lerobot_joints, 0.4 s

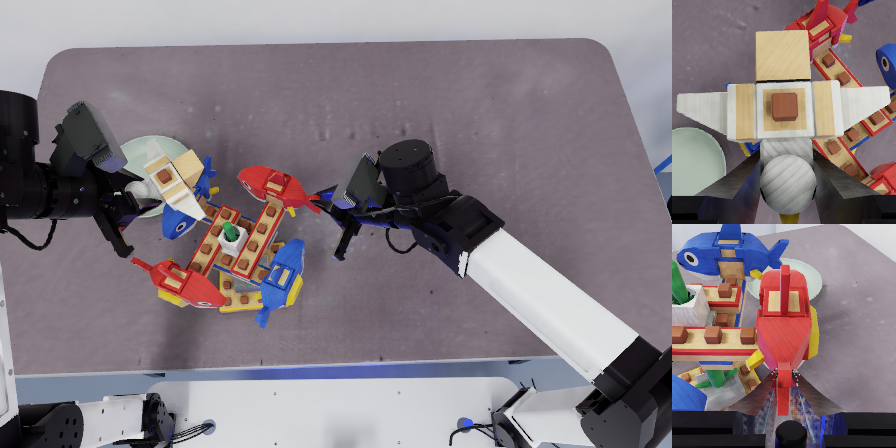R joints 36 88 74 -20 -24 -17, 318 25 244, 35 79 -51, 92 -40 1, 8. L joints 3 83 113 -94 26 56, 275 242 343, 40 -43 -81, -83 -55 -12, 28. Camera 2 5 866, 41 -1 -91, 0 -100 1
{"right_j1.pos": 36.4, "right_j2.pos": 87.6, "right_j3.pos": 73.7, "right_j4.pos": -19.8, "right_j5.pos": -24.4, "right_j6.pos": -17.3, "right_grip.pos": 9, "left_j1.pos": 2.6, "left_j2.pos": 82.8, "left_j3.pos": 113.3, "left_j4.pos": -94.5, "left_j5.pos": 26.5, "left_j6.pos": 56.0, "left_grip.pos": 32}

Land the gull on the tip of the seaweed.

{"right_j1.pos": 36.4, "right_j2.pos": 87.6, "right_j3.pos": 73.7, "right_j4.pos": -19.8, "right_j5.pos": -24.4, "right_j6.pos": -17.3, "right_grip.pos": 0, "left_j1.pos": -12.5, "left_j2.pos": 80.7, "left_j3.pos": 103.9, "left_j4.pos": -90.0, "left_j5.pos": 22.8, "left_j6.pos": 45.7, "left_grip.pos": 0}
